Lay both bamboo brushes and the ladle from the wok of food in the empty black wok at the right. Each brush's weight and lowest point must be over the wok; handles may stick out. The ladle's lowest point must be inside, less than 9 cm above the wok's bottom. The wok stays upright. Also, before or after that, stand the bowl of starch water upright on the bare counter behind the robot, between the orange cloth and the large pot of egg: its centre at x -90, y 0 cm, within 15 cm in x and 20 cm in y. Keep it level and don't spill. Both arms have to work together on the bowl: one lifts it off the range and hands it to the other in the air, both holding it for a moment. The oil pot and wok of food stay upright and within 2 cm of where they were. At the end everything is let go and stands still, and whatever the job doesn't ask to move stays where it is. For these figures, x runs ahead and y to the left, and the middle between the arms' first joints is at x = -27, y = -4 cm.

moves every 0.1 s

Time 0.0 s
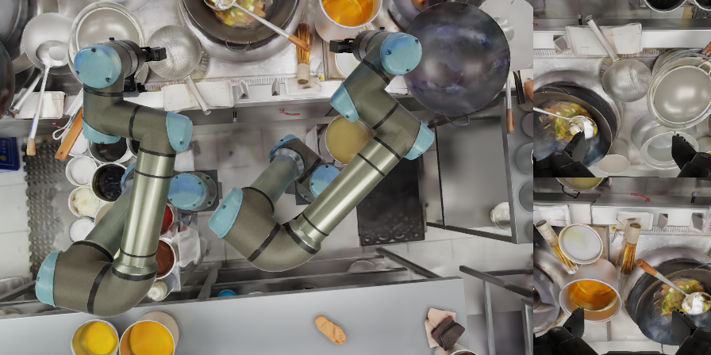C586 R570725358495588547400498493087 L426725350497588547400499496087

R494504506499498500500
R488508511498497500500
R473519526495492499494
R463526537493489499494
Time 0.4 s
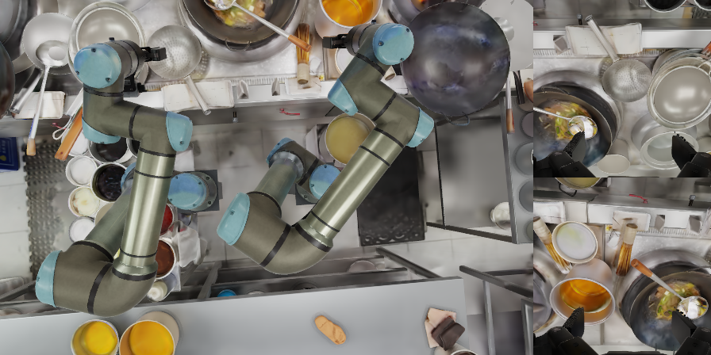C586 R566728362494589545401499489087 L426725350497588547400499496087

R452534548491485498489
R451534550492485498495
R448536551492485497490
R449535551492485497494
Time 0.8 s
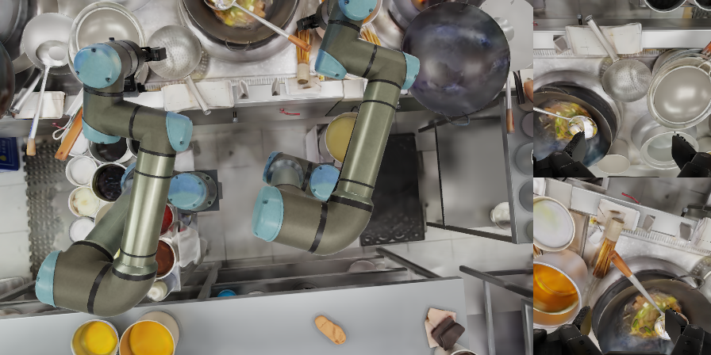C586 R546743382488594531405499468074 L426725350497588547400499496087

R448535552491485496489
R449535552491485496494
R448536552492485495489
R449536552493484495495
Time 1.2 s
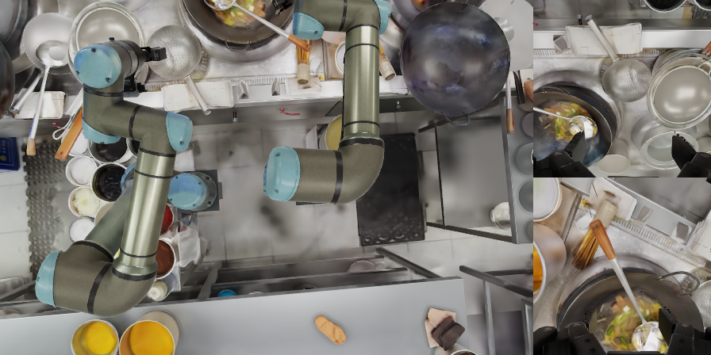C586 R527756401489598518413499450063 L426725350497588547400499496087

R448536552493484494490
R449536552492484494495
R449539550493485494490
R451541549493485494495
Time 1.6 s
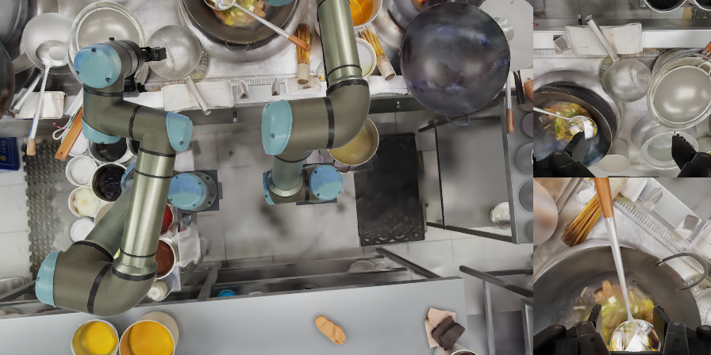C586 R509769420494600507425500434053 L426725350497588547400499496087

R455549544494487494491
R460556541495488495495
R471565529496491496494
R479566522498493497500
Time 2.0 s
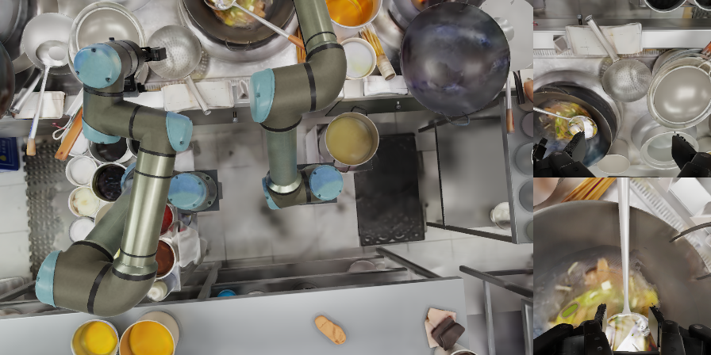C586 R496790434499600500435500424045 L426725350497588547400499496087

R490551510499497498500
R495535505
R499517500
R499509500
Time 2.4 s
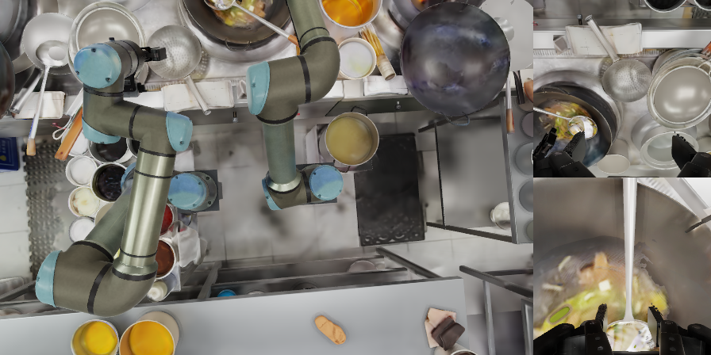C586 R494802436500600500436500423044 L426725350497588547400499496087

hold
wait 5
R500506499
R500513499
R500523499
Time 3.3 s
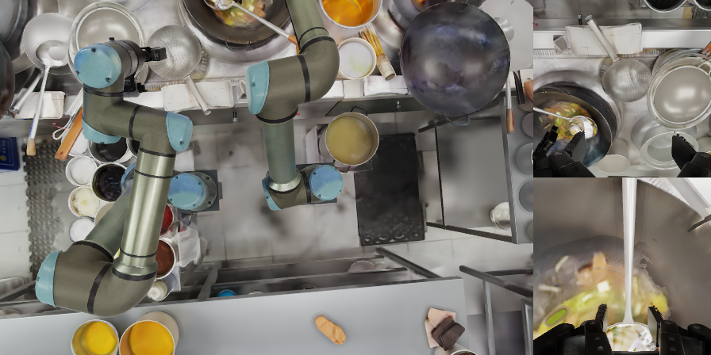C586 R494805436500600500436500423044 L426725350497588547400499496087

R499528499500499500500
R499532498
R499532498
R500532498
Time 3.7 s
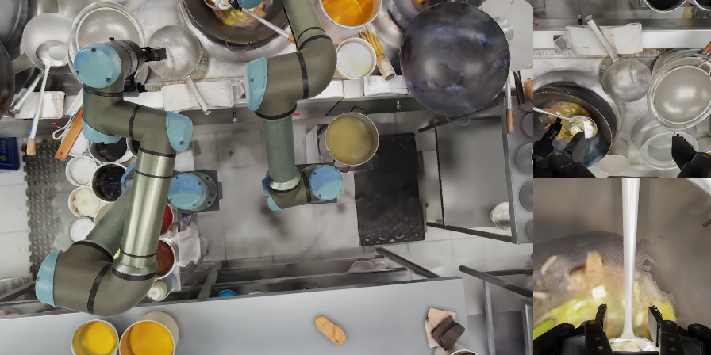C586 R493816435500600500437500423044 L426725350497588547400499496087

R500532498
R500526498500499500500
R499521499
R499510500500499500460
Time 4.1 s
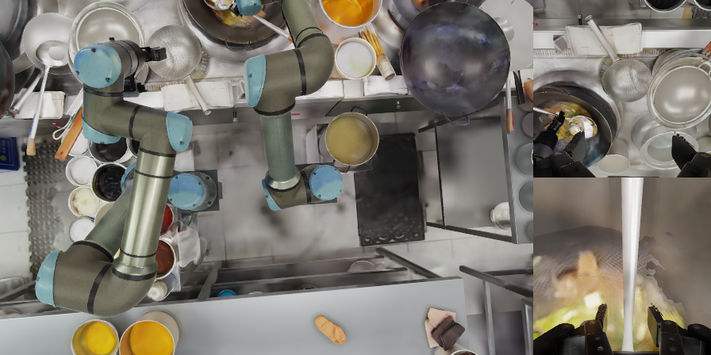C586 R493825435500600500437500422044 L426725350497588547400499496087

R500505500500500500460
R500500500500500500460
R500500500500500500473
R500499500500500500488
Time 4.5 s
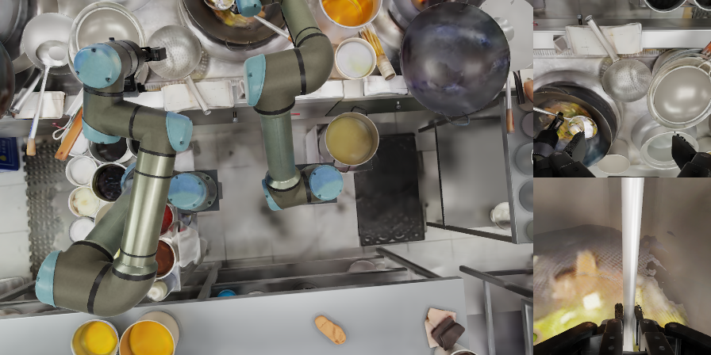C586 R493826434500600500437500422012 L426725350497588547400499496087

R500499500500500500488
R500500500500500500488
hold
R502493500
R503486499
R508467498500502500490
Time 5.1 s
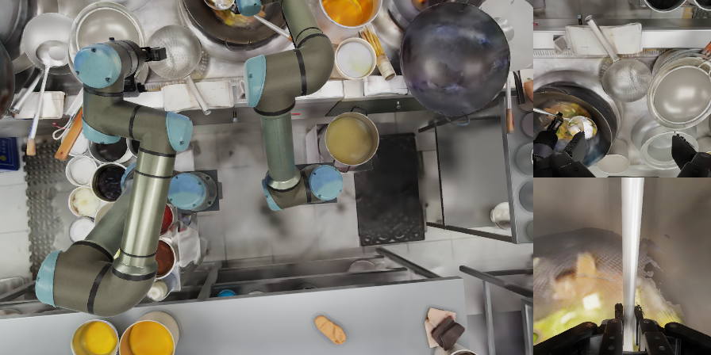C586 R494824434500600499437500422012 L426725350497588547400499496087

R512452498
R519436496500505500490
R524430494500506500490
R537431490500510500490
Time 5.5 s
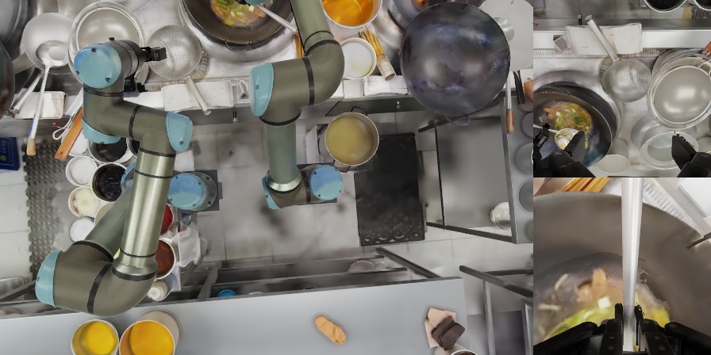C586 R501802431501600499432499426012 L426725350497588547400499496087

R546437487500511499490
R558452481500514499490
R564463478499515499490
R571478476499517499490
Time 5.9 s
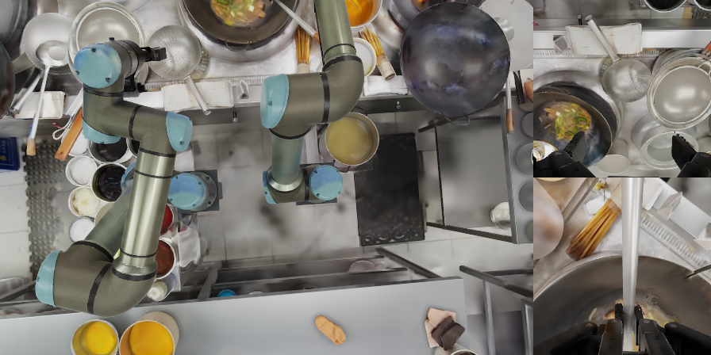C586 R521785424501600498421500439012 L426725350497588547400499496087

R573485476499518499490
R574491475499518499490
R574491475499518499490
R574493475499518499490
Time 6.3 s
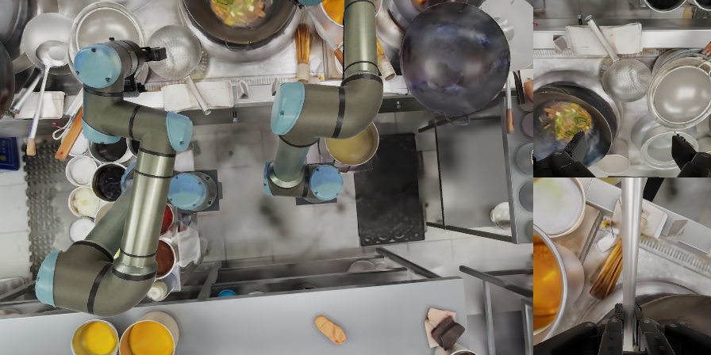C586 R545782416502600496410500456012 L426725350497588547400499496087

R575494474499518499490
R575495475499518500490
R575495475498518500490
R574497474498518500490
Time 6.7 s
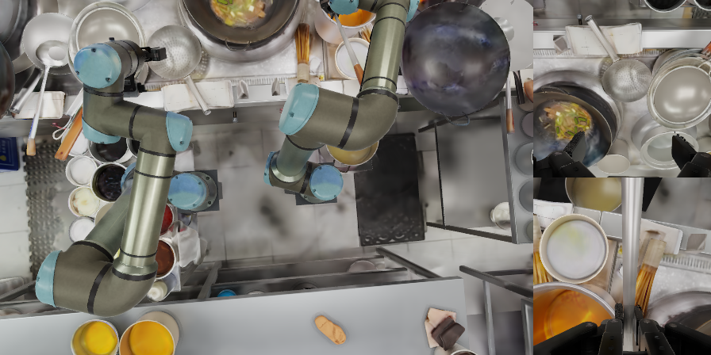C586 R575780405501600493402499480012 L426725350497588547400499496087

R574497474498518499490
R574499474499518499490
R574500474498518500490
R574501474498518500490
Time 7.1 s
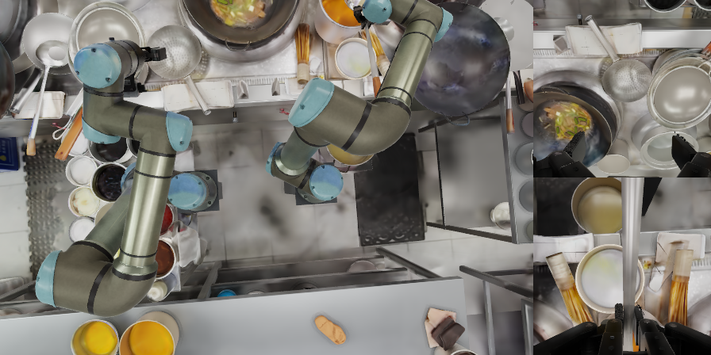C586 R602780395499600490400500503012 L426725350497588547400499496087

R574502474498518500490
R574503475499518500490
R574505475499518500490
R574505475499518500490
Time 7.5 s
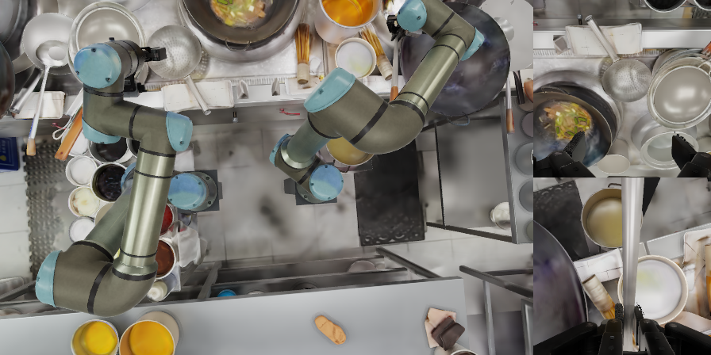C586 R629782385497599489403500526012 L426725350497588547400499496087

R575506475498518500490
R574508474498518501490
R574511475498518501490
R570521476499517501490
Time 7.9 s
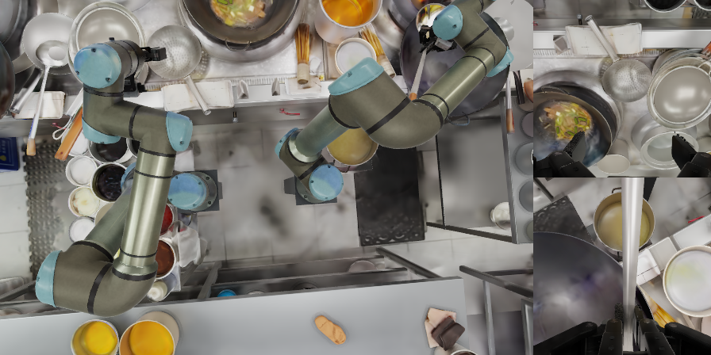C586 R655786376493599487412500547012 L426725350497588547400499496087

R568529477499517501490
R558545480499514500490
R550555483499512500490
R537565487500509500490
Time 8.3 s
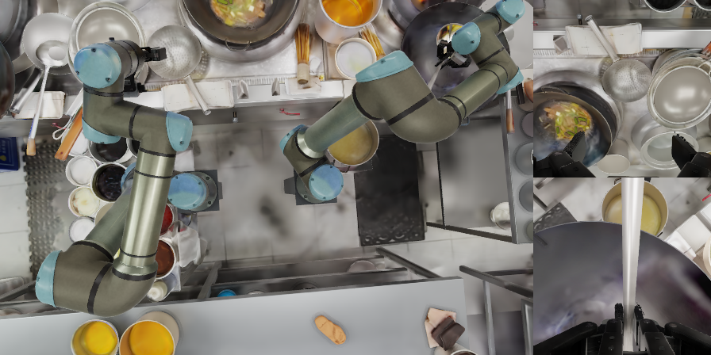C586 R674799369491599487420500560012 L426725350497588547400499496087

R531568489500508501490
R520561493500505501490
R514552495499503500490
R506535497
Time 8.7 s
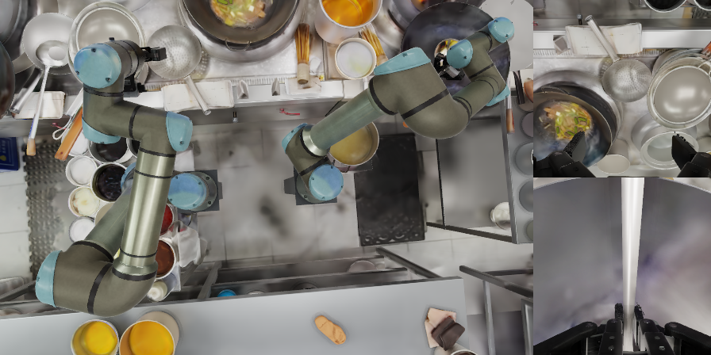C586 R683823366489599488425500566012 L426725350497588547400499496087

R503525498
R501511499
R501505499
hold
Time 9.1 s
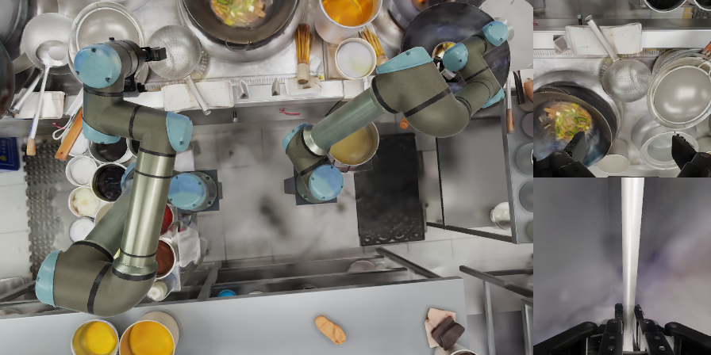C586 R683828366489599487425500566012 L426725350497588547400499496087

hold
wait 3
R500500500500500500528
R500500500500500500528
R501492501500500500528
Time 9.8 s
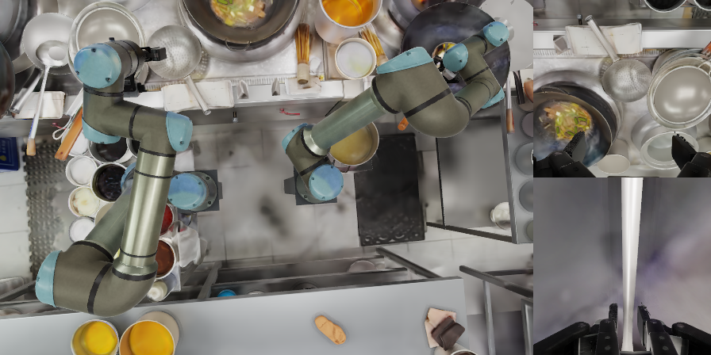C586 R683828366489599488425500566023 L426725350497588547400499496087

R502483502500500500518
R503459505501501500500
R503441507501502500500
R481437508504507501500
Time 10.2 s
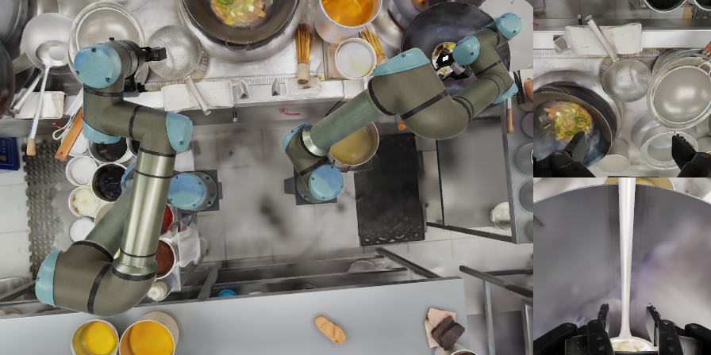C586 R684816367488599488426499567040 L426725350497588547400499496087

R459447506506512502500
R433466504509516502500
R425479502510518502500
R419491499511519502500
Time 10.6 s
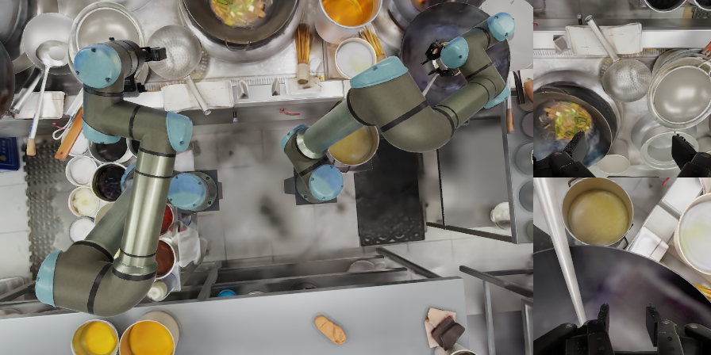C586 R661802368485599502442489581040 L426725350497588547400499496087

R420495497511520501500
R421504493511520500500
R421510490511520500500
R425522489511519499500
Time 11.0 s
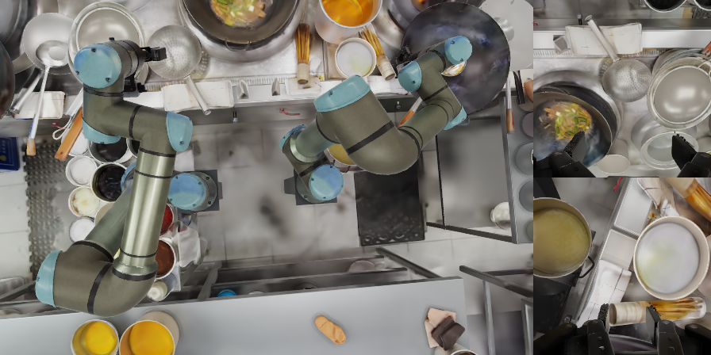C586 R632804366487597520464477591040 L426725350497588547400499496087

R429531491511518499500
R448546500508513499500
R464555508505508499500
R484547512502503499500
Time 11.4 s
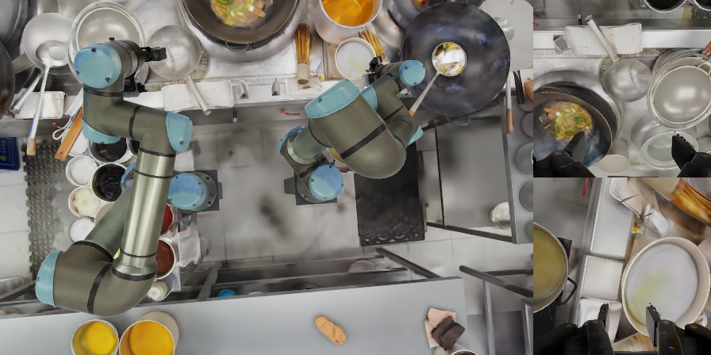C586 R614820366493595530478469592040 L426725350497588547400499496087

R491533509
R498514505
R498506502
hold
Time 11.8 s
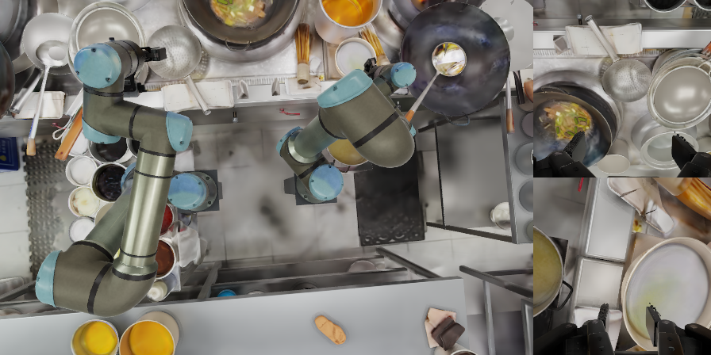C586 R613826368493595531479468592040 L426725350497588547400499496087

hold
R499505501
R498510503
R498519505499500501500
R497524507
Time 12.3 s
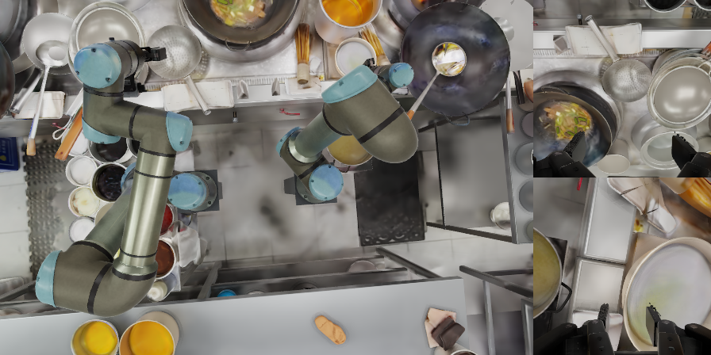C586 R612831369493595530479469593040 L426725350497588547400499496087

R498528508
R498528508
R499523507
R499517506
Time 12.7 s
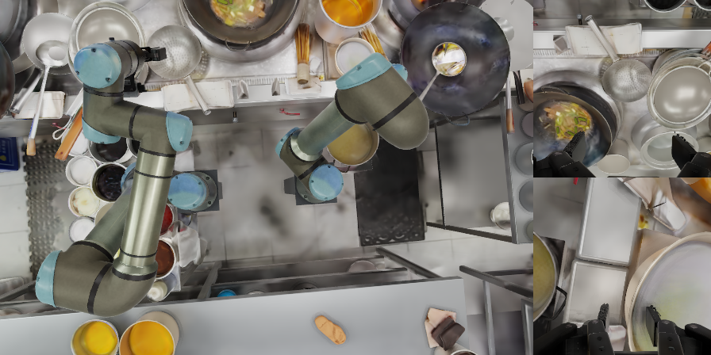C586 R612840371492595530479469593040 L426725350497588547400499496087

R500508504499499500460
R500503502499499500460
R500500500500499500461
R500500500501500500477
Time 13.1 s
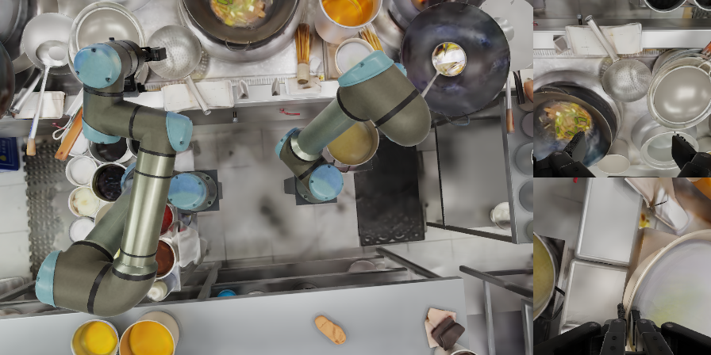C586 R612842372492595530478469593006 L426725350497588547400499496087

R500500500500500500494
R500500501500500500495
R500500501500500500495
hold
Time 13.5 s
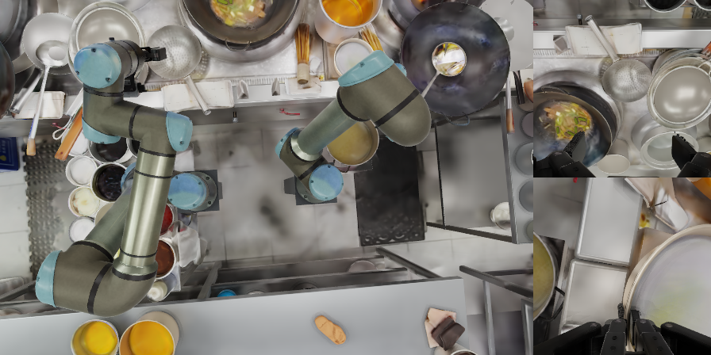C586 R612842372492595529478470593006 L426725350497588547400499496087

hold
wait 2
R500496498 L507502501499501499500
R501492496 L515504503498502499500
R501482492500498499495 L535510506496505498494
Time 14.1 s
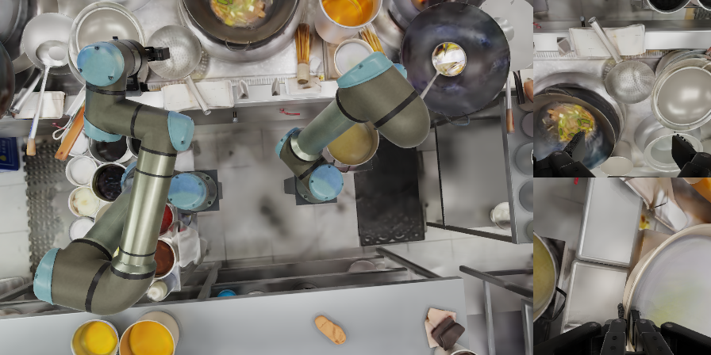C586 R611841371492595530479469593006 L429725351498589546400500497087

R502475490 L549513509495506497494
R500464485500495499495 L564517511493508496489
R499457481500493500495 L569520512492508495494
R493451480501486500494 L572520513491509495489
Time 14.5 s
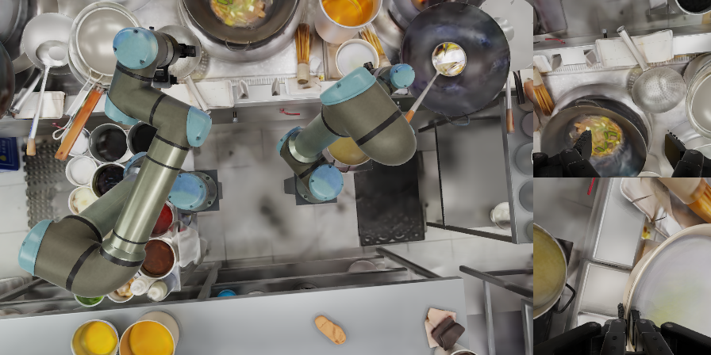C586 R611827365490595529471470591006 L453732355507593537400505507076

R489450480501482500494 L572519513491509495494
R481450482501475499494 L572519513491509496489
R478450484501471499494 L572519513491509496495
R473453486501466499494 L572519513491508496490
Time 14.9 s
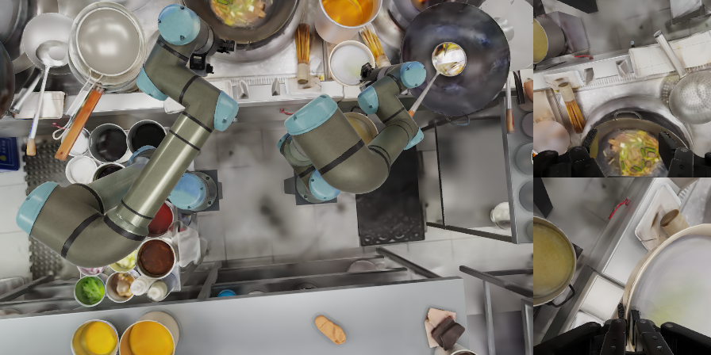C586 R605812359483595526448469580006 L476738359515595526402511516064

R471455487500465500494 L572519513491508496495
R472461489500467500494 L572519512491508496489
R475466491500471500494 L572519512491508496494
R481474493500477500494 L572519513491508496489
